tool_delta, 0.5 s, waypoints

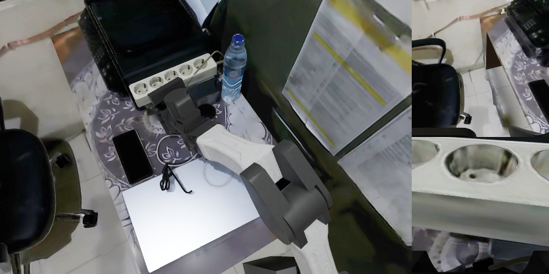R -109 687 382, -49 55 68, 81 -1 59, 40. L -423 459 105, -19 63 76, 97 1 23, 74. Camera 699, 0 91 42, 100 0 0

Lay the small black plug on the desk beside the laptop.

R531501469500499501480 L500500500500500500500
